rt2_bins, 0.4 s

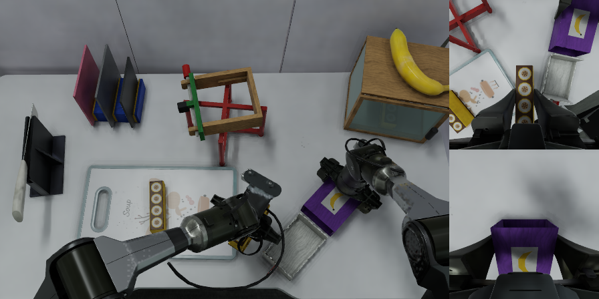R 337 -253 28, 6 -4 -100, -68 -74 -1, 90. L 246 -33 98, 23 -13 -96, -53 -85 -1, 33. Camera 5 4 999, 41 2 -91, 2 -100 -2

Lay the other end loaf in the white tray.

0 128 128 128 128 128 128 50 117 98 127 129 130 110 175
